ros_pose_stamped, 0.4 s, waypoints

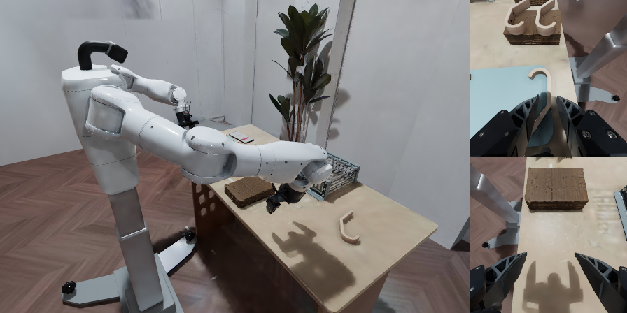R 451 -396 86, -2 42 -91, 100 4 0, 88. L 398 339 62, -1 -53 -85, -100 2 0, 32. Camera -51 -930 688, 44 75 -49, 86 -51 0
right_pose: {position: {x: 0.4515, y: -0.3961, z: 0.0858}, orientation: {x: -0.676, y: -0.704, z: -0.149, w: 0.158}}
right_gripper: {position: 0.0879}
left_pose: {position: {x: 0.3979, y: 0.3388, z: 0.0621}, orientation: {x: 0.673, y: -0.687, z: 0.193, w: 0.196}}
left_gripper: {position: 0.0316}

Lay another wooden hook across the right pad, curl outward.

right_pose: {position: {x: 0.4515, y: -0.3960, z: 0.0855}, orientation: {x: -0.676, y: -0.704, z: -0.149, w: 0.158}}
right_gripper: {position: 0.0886}
left_pose: {position: {x: 0.3938, y: 0.3173, z: 0.0258}, orientation: {x: 0.678, y: -0.680, z: 0.197, w: 0.198}}
left_gripper: {position: 0.0318}
